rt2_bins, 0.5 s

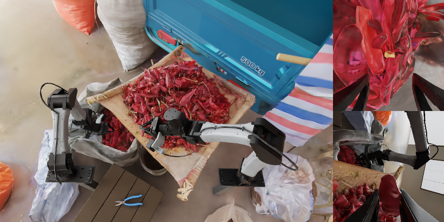R 161 56 645, 16 88 -44, 8 44 90, 30. L 327 326 233, 12 -66 -75, -5 -75 65, 63. Camera -193 -25 1428, 50 -1 -87, 2 -100 3

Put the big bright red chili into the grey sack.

0 128 128 128 128 128 128 182 128 128 128 127 128 129 89
